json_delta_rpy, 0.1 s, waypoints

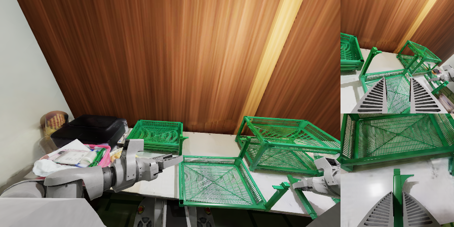R 81 -600 63, 43 -11 -90, -25 -97 0, 19. L 91 8 262, 56 -74 -37, -55 -66 50, 54. Base. Camera -235 24 659, 87 1 -50, 1 -100 0

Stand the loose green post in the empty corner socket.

{"right": {"position": {"x": 10.6, "y": 15.8, "z": 71.0}, "rotation": {"roll": -1.6, "pitch": -8.8, "yaw": 10.4}, "grip": 0.00}, "left": {"position": {"x": 0.2, "y": 0.2, "z": 0.2}, "rotation": {"roll": -0.4, "pitch": 0.0, "yaw": 0.5}, "grip": 0.46}, "base": {"forward": -0.2, "left": -0.1, "turn_left": 0.0}}
